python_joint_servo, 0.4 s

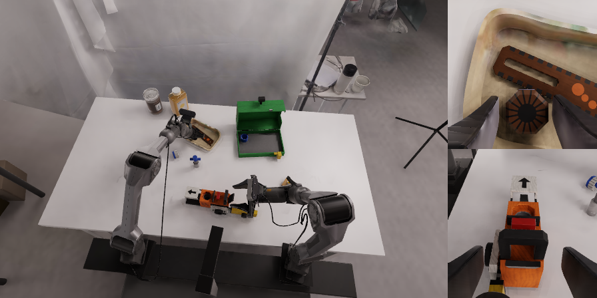R joints 31 96 -25 -84 -57 28, 198 -60 118, 8 89 -45, 100 -8 1, 69. L joints -15 131 -98 -4 31 2, 541 161 31, 48 -13 -87, -26 -97 1, 44. Camera -150 -30 1059, 51 2 -86, 6 -100 1
right.servo_j([0.533, 1.680, -0.435, -1.471, -0.997, 0.484])
right.gripper.move(0.069)
left.servo_j([-0.263, 2.294, -1.714, -0.066, 0.533, 0.043])
left.gripper.move(0.044)

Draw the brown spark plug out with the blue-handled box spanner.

left.servo_j([-0.259, 2.236, -1.725, -0.078, 0.603, 0.071])
